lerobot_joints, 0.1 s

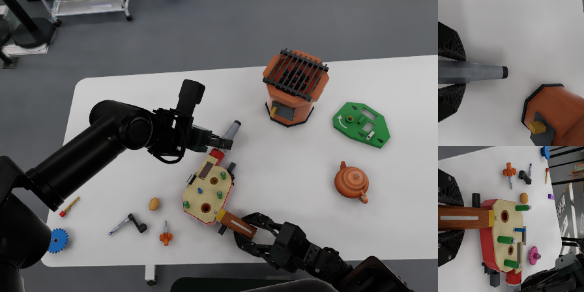R joints 18 -29 27 -124 -1 27 26, 312 20 37, 43 76 -49, 87 -49 0, 32. L joints -65 35 -77 -75 93 48 9, 548 67 34, 30 -47 -83, -47 -83 30, 33. Camera 155 -3 854, 42 9 -90, 3 -100 -9
{"right_j1.pos": 17.9, "right_j2.pos": -29.1, "right_j3.pos": 27.0, "right_j4.pos": -124.5, "right_j5.pos": -1.0, "right_j6.pos": 26.5, "right_j7.pos": 26.0, "right_grip.pos": 34, "left_j1.pos": -65.5, "left_j2.pos": 34.7, "left_j3.pos": -76.6, "left_j4.pos": -74.6, "left_j5.pos": 93.2, "left_j6.pos": 47.9, "left_j7.pos": 8.8, "left_grip.pos": 35}

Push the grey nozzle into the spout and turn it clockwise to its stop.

{"right_j1.pos": 17.9, "right_j2.pos": -29.2, "right_j3.pos": 26.9, "right_j4.pos": -124.5, "right_j5.pos": -1.0, "right_j6.pos": 26.5, "right_j7.pos": 26.0, "right_grip.pos": 47, "left_j1.pos": -65.8, "left_j2.pos": 34.4, "left_j3.pos": -76.8, "left_j4.pos": -76.3, "left_j5.pos": 92.6, "left_j6.pos": 48.2, "left_j7.pos": 12.0, "left_grip.pos": 48}
